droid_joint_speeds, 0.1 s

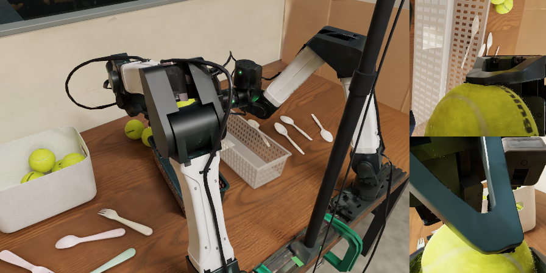R joints 21 112 54 60 -54 16, 399 38 217, 28 96 1, 93 -26 -25, 65. L joints -11 109 90 -44 56 -33, 403 41 217, 11 -86 -51, 11 -50 86, 91. Camera -193 437 655, 63 -49 -60, -61 -79 1

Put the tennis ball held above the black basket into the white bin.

[0.00, 0.00, 0.00, 0.00, 0.00, 0.00, 0.74, 0.00, -0.01, -0.01, 0.01, 0.00, 0.00, 0.00]
